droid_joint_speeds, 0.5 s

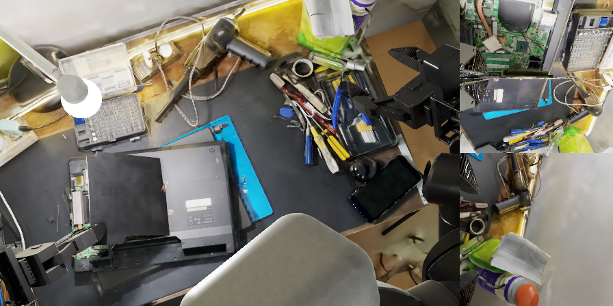R joints 18 -7 -28 -153 19 71 59, 376 -350 246, 79 18 -59, 23 -97 1, 92. L joints 22 65 13 -119 108 61 5, 309 211 172, 23 -68 -70, -23 -73 64, 2. Camera 159 16 1155, 18 -8 -98, -40 -91 0

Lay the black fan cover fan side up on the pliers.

[0.19, 0.05, -0.30, 0.33, -0.50, -0.73, 0.23, 0.61, 0.11, -0.12, 0.21, -0.16, -0.48, 0.02, -0.53, 1.00]
